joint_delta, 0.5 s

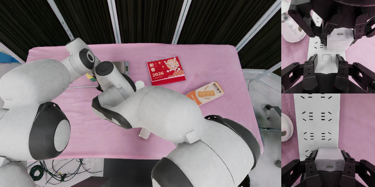R joints 20 37 17 -105 -16 140 128, 523 126 54, -1 0 -100, -80 60 1, 47. L joints 0 42 0 -96 -31 110 101, 573 150 50, -36 -49 -80, -80 60 0, 40. Camera 248 -18 873, 35 2 -94, 5 -100 0

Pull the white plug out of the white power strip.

R489454515494517462490460 L499535499514498521508499
